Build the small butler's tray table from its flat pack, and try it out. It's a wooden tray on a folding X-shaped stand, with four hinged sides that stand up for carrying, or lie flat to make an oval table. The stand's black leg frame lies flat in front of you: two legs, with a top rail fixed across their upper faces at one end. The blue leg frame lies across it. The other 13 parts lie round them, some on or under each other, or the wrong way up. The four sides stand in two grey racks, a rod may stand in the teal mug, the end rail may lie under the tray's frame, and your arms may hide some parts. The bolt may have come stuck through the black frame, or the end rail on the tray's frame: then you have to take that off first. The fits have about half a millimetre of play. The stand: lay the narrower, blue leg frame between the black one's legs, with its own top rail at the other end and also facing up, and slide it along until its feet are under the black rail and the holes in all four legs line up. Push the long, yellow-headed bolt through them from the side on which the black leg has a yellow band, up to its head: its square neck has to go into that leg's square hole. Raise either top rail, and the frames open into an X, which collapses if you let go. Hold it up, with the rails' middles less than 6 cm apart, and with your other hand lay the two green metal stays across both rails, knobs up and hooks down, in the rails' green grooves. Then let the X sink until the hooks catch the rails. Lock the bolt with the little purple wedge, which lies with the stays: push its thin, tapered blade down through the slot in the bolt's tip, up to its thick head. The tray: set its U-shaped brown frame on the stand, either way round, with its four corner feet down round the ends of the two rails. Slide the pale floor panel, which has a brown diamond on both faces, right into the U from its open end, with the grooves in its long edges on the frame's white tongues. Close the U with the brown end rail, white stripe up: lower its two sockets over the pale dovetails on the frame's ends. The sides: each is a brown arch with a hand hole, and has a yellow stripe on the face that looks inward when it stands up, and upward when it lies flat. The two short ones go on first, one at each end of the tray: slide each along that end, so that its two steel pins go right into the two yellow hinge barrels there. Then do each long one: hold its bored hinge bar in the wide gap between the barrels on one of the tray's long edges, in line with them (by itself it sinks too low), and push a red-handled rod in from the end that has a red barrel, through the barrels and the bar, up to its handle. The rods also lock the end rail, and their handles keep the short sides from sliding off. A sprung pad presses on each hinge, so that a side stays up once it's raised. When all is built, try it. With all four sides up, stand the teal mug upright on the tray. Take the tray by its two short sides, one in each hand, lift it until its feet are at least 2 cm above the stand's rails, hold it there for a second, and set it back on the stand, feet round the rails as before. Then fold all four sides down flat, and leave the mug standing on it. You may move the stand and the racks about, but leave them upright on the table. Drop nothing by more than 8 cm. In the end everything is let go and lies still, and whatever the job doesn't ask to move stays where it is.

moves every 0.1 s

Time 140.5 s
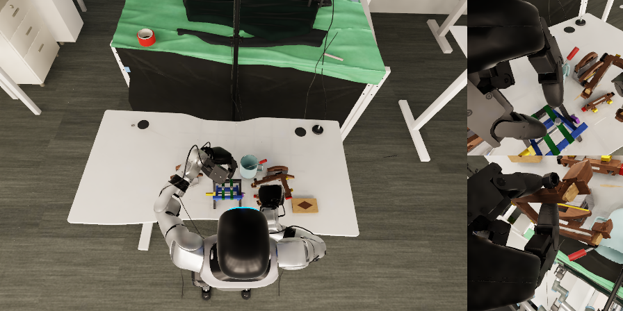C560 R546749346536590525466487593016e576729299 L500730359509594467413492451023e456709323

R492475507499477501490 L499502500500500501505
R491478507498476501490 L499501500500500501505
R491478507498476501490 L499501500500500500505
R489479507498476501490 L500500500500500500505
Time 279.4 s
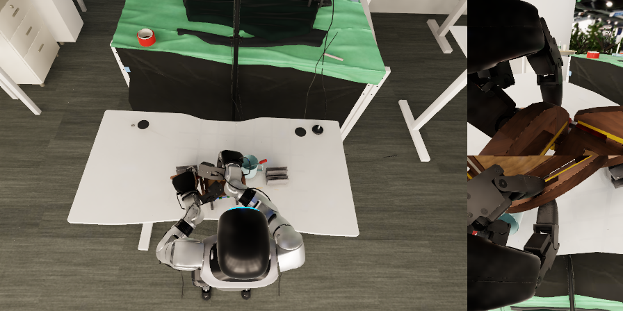C560 R498743373475597496475497597010e537721324 L468752366498585553524551418011e457733295

L513499502
L512499502
L509499501
L507499501
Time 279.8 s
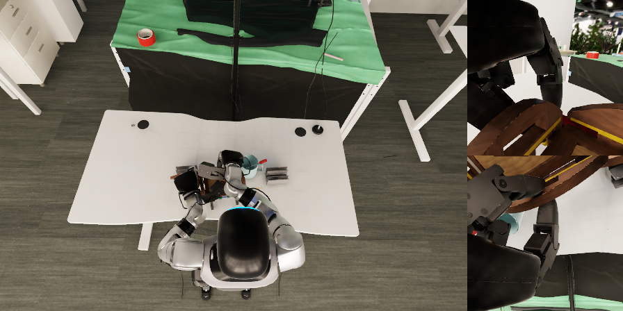C560 R498743373475597496475497597010e537721324 L470752367497585553525552418011e458734296

L507499501
L507499501
L507499500
L507499500
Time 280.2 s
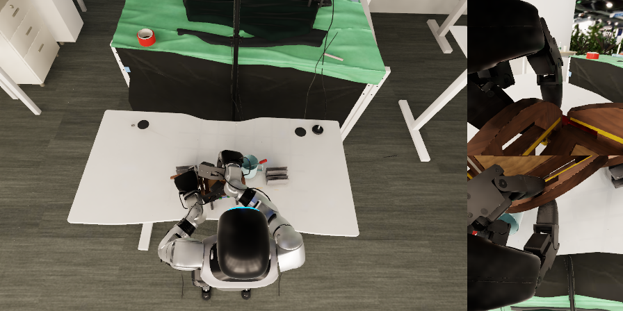C560 R498743373475597496475497597010e537721324 L470752367496585553524552418011e458734296

L506499500
L505499500
L505499501
R501500501 L506499503500503499492
R502500501500502500494 L506499504500506499492
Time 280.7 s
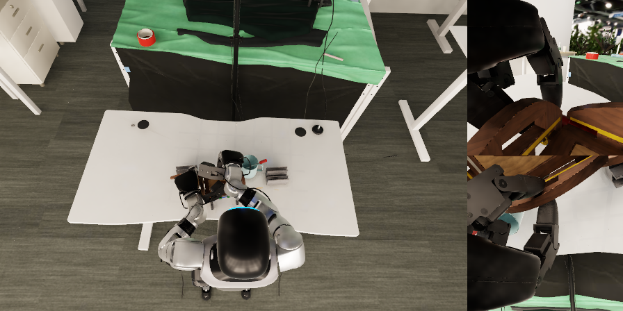C560 R498743373475597496476497597010e537721324 L470752367496585553523552418011e458733296

R503500500500503500494 L507499505500508499492
R503500500500504500494 L508499506500509498492
R503499500500504500494 L508499507500508498492
R503499500500504500494 L507499507501508498492
